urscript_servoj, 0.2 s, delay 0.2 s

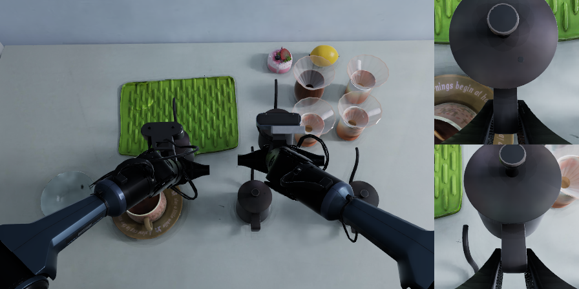R joints 46 100 -69 -32 47 65, 337 -75 135, 53 -3 -85, 0 -100 4, 17. L joints -37 92 -54 21 40 -53, 310 149 100, 39 3 -92, 6 -100 -1, 17. Camera -1 6 862, 44 6 -90, 5 -100 -4
servoj([0.7942, 1.7538, -1.2035, -0.5611, 0.8139, 1.1268]) # right
rq_move(211) # right
servoj([-0.6402, 1.6125, -0.9377, 0.3604, 0.7017, -0.9189]) # left
rq_move(211) # left

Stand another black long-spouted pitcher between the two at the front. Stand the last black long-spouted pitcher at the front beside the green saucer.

servoj([0.8548, 1.5570, -0.9086, -0.6671, 0.7226, 1.2955]) # right
rq_move(255) # right
servoj([-0.8947, 1.5519, -0.8831, 0.4463, 0.7678, -1.1825]) # left
rq_move(255) # left
